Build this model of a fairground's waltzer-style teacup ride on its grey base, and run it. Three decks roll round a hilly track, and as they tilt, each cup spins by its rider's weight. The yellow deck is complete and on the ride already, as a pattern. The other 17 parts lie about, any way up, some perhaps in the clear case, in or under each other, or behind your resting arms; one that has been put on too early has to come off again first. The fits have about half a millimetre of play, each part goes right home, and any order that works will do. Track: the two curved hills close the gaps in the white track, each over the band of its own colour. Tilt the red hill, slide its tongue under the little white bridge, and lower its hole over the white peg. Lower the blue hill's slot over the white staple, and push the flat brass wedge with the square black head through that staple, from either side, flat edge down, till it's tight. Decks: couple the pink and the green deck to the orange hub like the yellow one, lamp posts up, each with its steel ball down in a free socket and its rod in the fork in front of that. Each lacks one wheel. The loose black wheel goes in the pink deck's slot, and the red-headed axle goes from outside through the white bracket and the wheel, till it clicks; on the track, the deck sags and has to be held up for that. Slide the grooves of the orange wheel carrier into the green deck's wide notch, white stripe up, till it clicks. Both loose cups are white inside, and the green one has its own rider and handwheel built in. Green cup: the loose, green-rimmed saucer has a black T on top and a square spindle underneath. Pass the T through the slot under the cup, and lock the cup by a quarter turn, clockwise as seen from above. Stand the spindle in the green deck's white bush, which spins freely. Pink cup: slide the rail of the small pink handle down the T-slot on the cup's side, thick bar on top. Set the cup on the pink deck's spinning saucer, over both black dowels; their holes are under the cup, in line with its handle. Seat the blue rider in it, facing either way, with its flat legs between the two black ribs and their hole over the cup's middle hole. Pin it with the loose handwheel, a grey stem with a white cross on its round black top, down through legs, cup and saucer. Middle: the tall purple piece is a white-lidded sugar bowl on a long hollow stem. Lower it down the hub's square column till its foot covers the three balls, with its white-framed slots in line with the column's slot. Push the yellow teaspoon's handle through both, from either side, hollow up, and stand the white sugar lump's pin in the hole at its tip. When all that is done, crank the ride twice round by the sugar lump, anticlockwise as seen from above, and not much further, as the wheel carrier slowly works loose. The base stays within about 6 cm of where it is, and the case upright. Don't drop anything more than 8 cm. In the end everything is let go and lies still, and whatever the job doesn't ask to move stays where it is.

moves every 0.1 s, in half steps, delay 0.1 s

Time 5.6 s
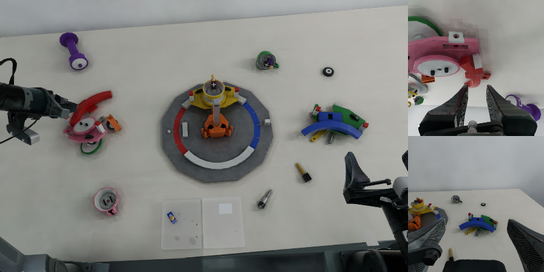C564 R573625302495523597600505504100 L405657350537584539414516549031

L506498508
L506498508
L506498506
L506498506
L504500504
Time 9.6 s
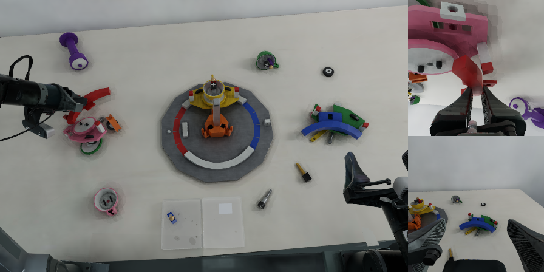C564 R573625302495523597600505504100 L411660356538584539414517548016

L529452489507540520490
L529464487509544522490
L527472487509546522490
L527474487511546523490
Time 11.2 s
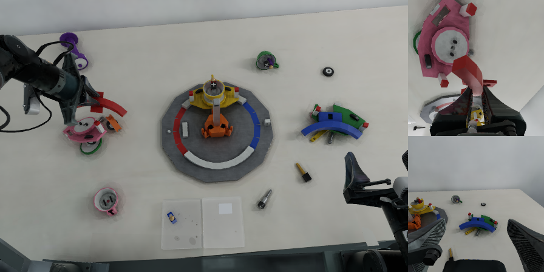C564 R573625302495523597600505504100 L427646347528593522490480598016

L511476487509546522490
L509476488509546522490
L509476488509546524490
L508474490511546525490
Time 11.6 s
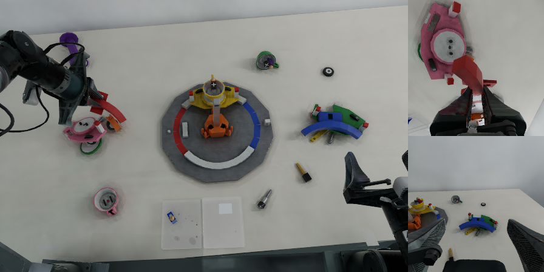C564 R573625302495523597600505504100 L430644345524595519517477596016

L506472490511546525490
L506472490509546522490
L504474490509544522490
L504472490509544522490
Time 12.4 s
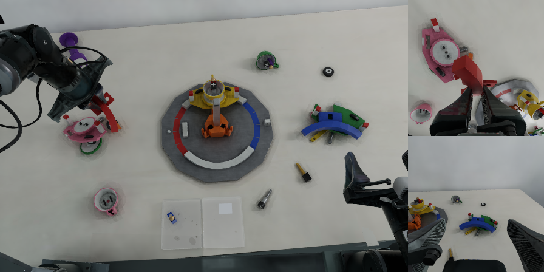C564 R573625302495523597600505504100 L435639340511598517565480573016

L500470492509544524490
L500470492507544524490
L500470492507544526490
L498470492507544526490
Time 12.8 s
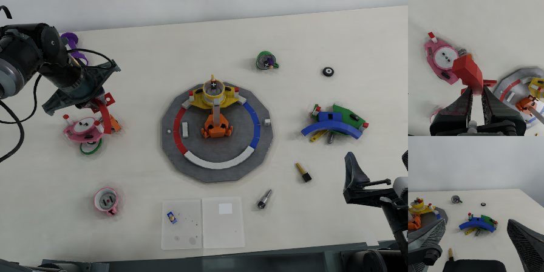C564 R573625302495523597600505504100 L436636338505598518583486554016

L498470494507544526490
L498470496507544524490
L498472496505544526490
L496472496505544526490
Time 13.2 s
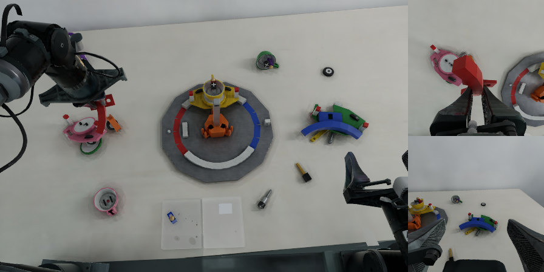C564 R573625302495523597600505504100 L437633336498598520595496531016

L496474498505544526490
L496474500505544526490
L496480500505530518490
L496486502503516512490
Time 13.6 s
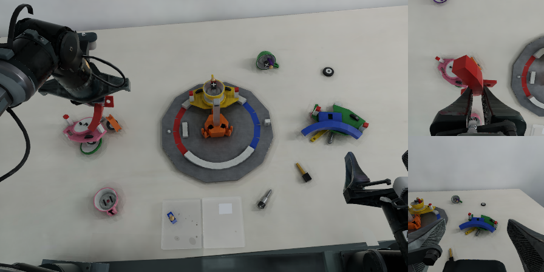C564 R573625302495523597600505504100 L438630335491597522599508507016

L494488502504506506490
L494490502
L494490502
L494490502
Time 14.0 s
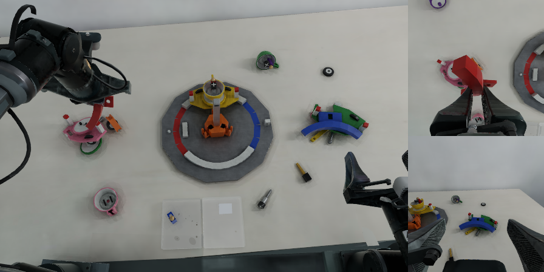C564 R573625302495523597600505504100 L438630335490597523599510503016

L494492502
L496496502
L498498500
L502498500500512508490
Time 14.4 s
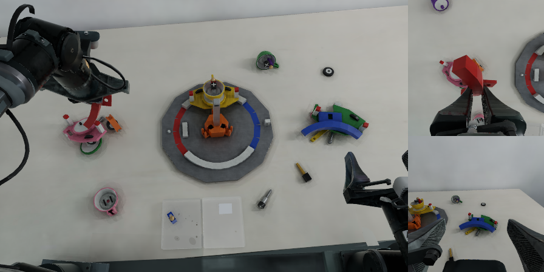C564 R573625302495523597600505504100 L437629335489596524599511503016

L504498500499526516490
L506500500499536522490
L504504500499540524490
L506508502497542524490
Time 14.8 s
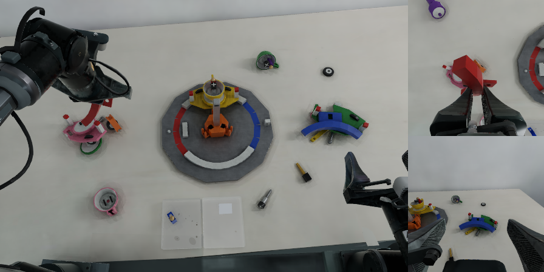C564 R573625302495523597600505504100 L437629335484595526597519489016

L508510506497542524490
L509512510499542524490
L509518512497542524490
L509524512495542524490
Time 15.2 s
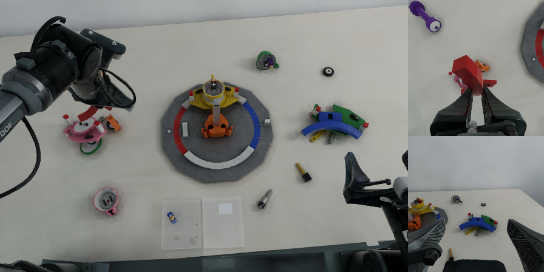C564 R573625302495523597600505504100 L438629335478593529589532466016

L511526513495542524490
L513528511493542524490
L513528511493542526490
L515528511493542526490
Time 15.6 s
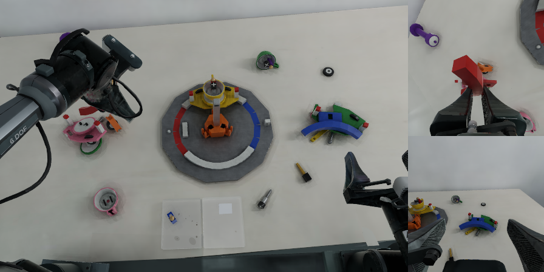C564 R573625302495523597600505504100 L440632336473591532573541445016

L515530511493542524490
L515530511493540524490
L517528511493542524490
L518528509491542524490
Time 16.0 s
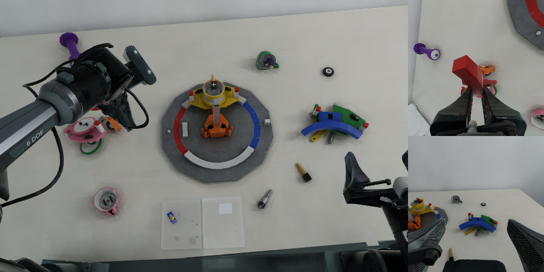C564 R573625302495523597600505504100 L442635337469588535552547429016

L520528509491542524490
L520528507491542526490
L520528507491542526490
L522528507491542526490
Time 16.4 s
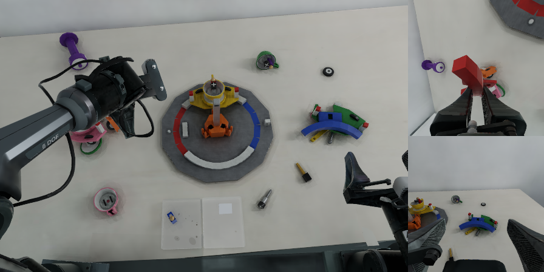C564 R573625302495523597600505504100 L444638337466585539527549417016

L522528505491540524490
L522528505491540524490
L522528505491542524490
L524528503491542526490
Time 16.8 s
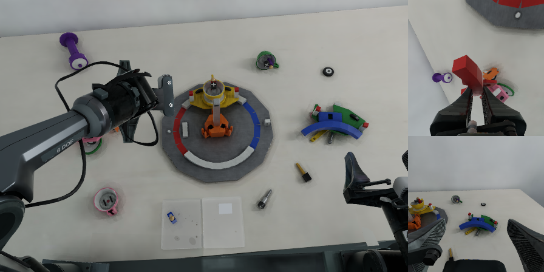C564 R573625302495523597600505504100 L447641338465583544500547412016

L524528503491542526490
L526528501491542526490
L526528501489542525490
L526528499489540525490
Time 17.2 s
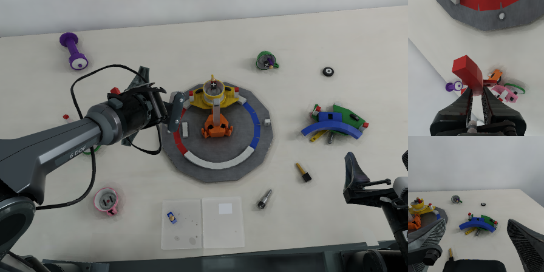C564 R573625302495523597600505504100 L451643338465580549473541413016

L526530499489540525490
L526530497491542526490
L526530497491542526490
L526530497491542526490
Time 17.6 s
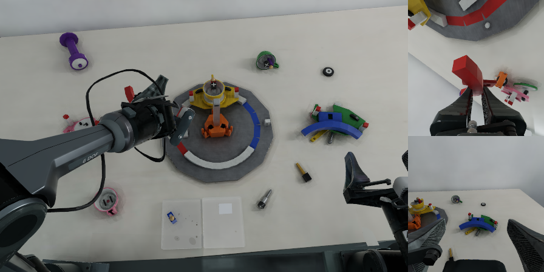C564 R573625302495523597600505504100 L456646339466578553448532421016

L526530495489540525490
L526530493489540527490
L526530493489540527490
L528532491491542528490
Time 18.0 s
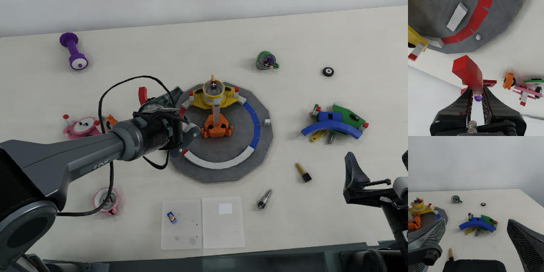C564 R573625302495523597600505504100 L460649338469576557428521434016

L528532491491542528490
L527532489491542528490
L527532489491542528490
L527532487491540528490
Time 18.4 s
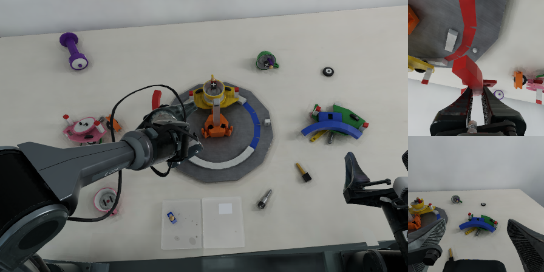C564 R573625302495523597600505504100 L465652337472574561412507452016

L527534485491540528490
L523534485491536526490
L519534487491532524490
L515532489493526520490
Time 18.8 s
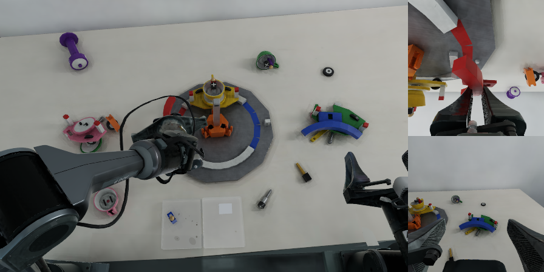C564 R573625302495523597600505504100 L470655335476573564404493472016

L506526492495516514490
L500526494496508508490
L498528496496504506490
L496530496
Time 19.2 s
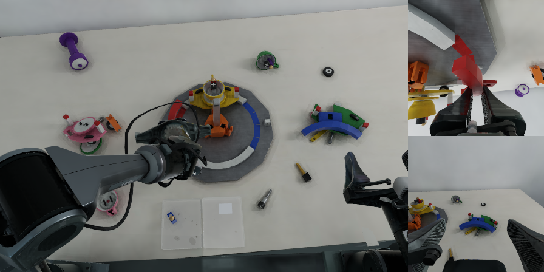C564 R573625302495523597600505504100 L471657335478573565403487482016

L496532496
L496530496
L494524496
L494518496
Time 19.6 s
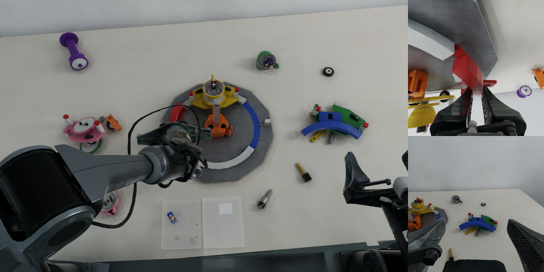C564 R573625302495523597600505504100 L472660335478573565402486483016

L494514496
L494514498
L494514496
L494514496
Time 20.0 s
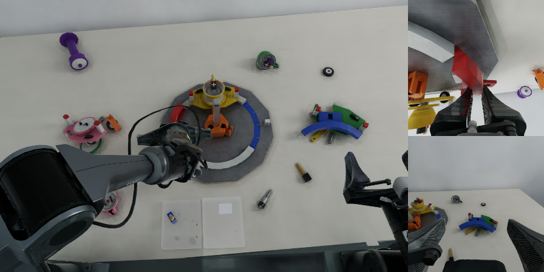C564 R573625302495523597600505504100 L472661335478573565402486483016

L496512498
L498508498
L498504500
hold
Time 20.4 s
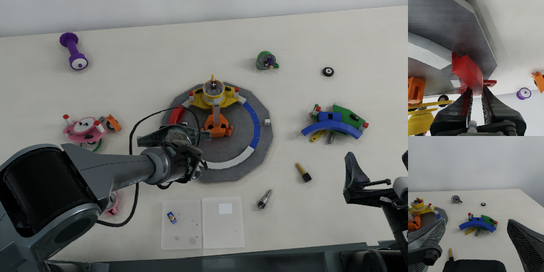C564 R573625302495523597600505504100 L471662334477574564403485483016

hold
L498502502500498498490
L498504502500496498490
L500508502
L502508502
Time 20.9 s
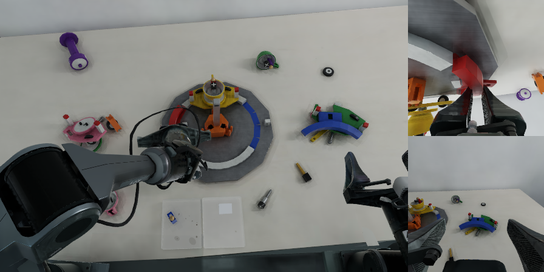C564 R573625302495523597600505504100 L471663334477574564403486482016

L504502502
L506500502
L506500504
L506500506
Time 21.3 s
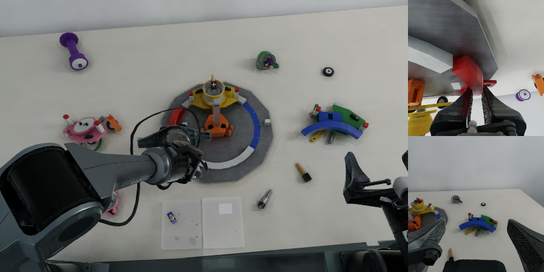C564 R573625302495523597600505504100 L471663334477574564403486481016

L506502508
L505500510500500498490
L506500504
L508502500500500496490
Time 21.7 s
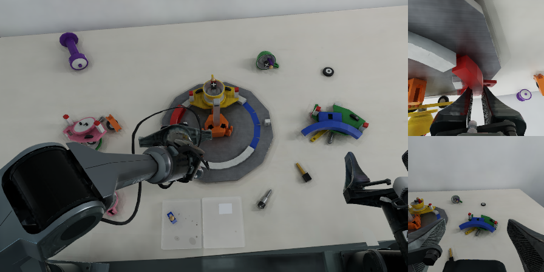C564 R573625302495523597600505504100 L472663335477574564403486481016

L510502500500500494490
L508502502500500492490
L506502502500500494490
L508502502
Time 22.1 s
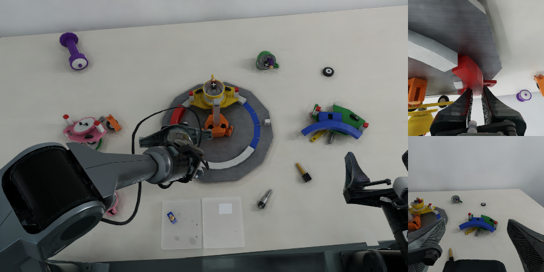C564 R573625302495523597600505504100 L472663335478573564403488481016

L508502500
L508502500
L508502500
L506502500
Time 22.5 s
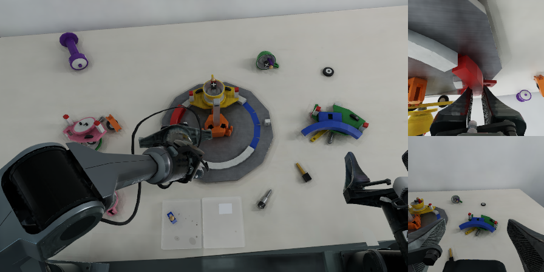C564 R573625302495523597600505504100 L472663335478573564403488480016

L506502500
L506502500
L506502500
L506502500
